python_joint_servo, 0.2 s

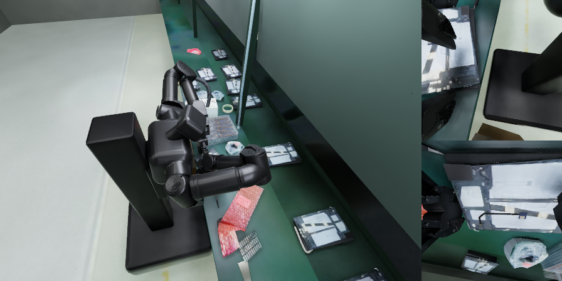R joints 68 -171 -53 -147 -117 49 -81, 268 -48 22, 63 21 -75, 70 27 66, 0. L joints 22 111 -7 -158 -25 -6 -39, 154 136 17, -4 -40 -92, -13 91 -39, 82. Camera 34 -578 1019, 15 65 -75, 97 -24 -1
right.servo_j([1.192, -2.978, -0.932, -2.572, -2.039, 0.851, -1.407])
right.gripper.move(0.000)
left.servo_j([0.385, 1.936, -0.117, -2.752, -0.434, -0.112, -0.673])
left.gripper.move(0.082)

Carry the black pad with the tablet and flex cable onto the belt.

right.servo_j([1.153, -2.958, -0.977, -2.598, -2.063, 0.859, -1.388])
left.servo_j([0.281, 1.952, -0.147, -2.763, -0.377, -0.137, -0.655])
